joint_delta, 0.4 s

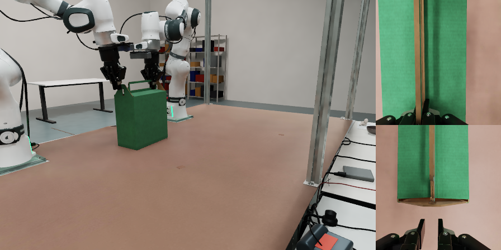R joints 45 -31 12 -150 15 128 -45, 211 -160 286, 0 20 -98, 100 3 1, 21. L joints 64 14 -132 -131 13 122 11, 200 69 267, 1 -3 -100, -100 -5 -1, 7. Camera 1120 -907 397, -57 79 -24, 81 58 0

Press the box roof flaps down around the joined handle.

R500502500501500500500501 L492486513501475519524493
